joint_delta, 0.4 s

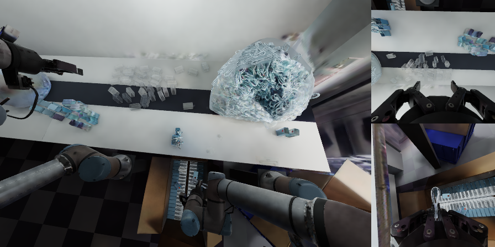R joints 181 -65 126 -141 -108 17, -55 -47 607, 31 -15 -94, -91 22 -34, 10. L joints 73 -125 111 -103 -82 -16, 379 534 1087, 48 -1 -88, -1 100 -2, 88. Camera 82 12 1432, 31 8 -95, 10 -99 -5

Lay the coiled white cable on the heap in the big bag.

R474340573590466434490
